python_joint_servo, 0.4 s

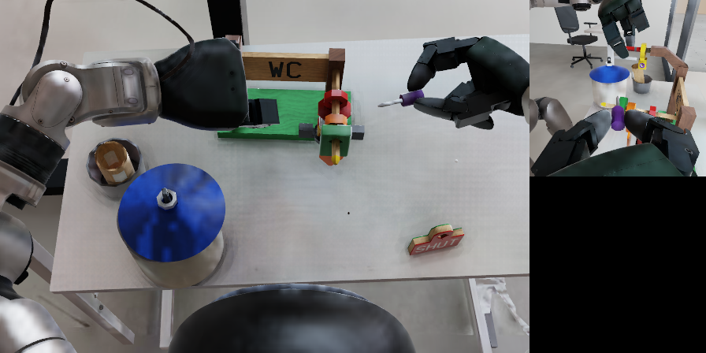R joints -67 -55 74 49 69 -9 35, 380 -144 202, -23 94 -25, 97 24 -1, 12, tips -13 77 129, -13 98 127, -50 44 61. L joints -77 54 -56 23 43 -53 5, 348 75 212, 17 3 -99, -4 -100 -3, 51, tips 31 55 123, 33 115 129, 53 42 46. Camera -8 5 766, 46 3 -89, 1 -100 -3
right.servo_j([-1.170, -0.958, 1.295, 0.863, 1.202, -0.157, 0.608])
right.gripper.move(0.012)
right.move_thumb(-0.013, 0.077, 0.129)
right.move_index(-0.013, 0.098, 0.127)
right.move_middle(-0.050, 0.044, 0.061)
left.servo_j([-1.352, 0.948, -0.982, 0.401, 0.743, -0.918, 0.082])
left.gripper.move(0.051)
left.move_thumb(0.031, 0.055, 0.123)
left.move_index(0.033, 0.115, 0.129)
left.move_middle(0.053, 0.042, 0.046)

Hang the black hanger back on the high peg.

right.gripper.move(0.000)
left.servo_j([-1.410, 0.876, -1.003, 0.553, 0.828, -0.974, 0.173])
left.gripper.move(0.058)
left.move_index(0.033, 0.114, 0.128)
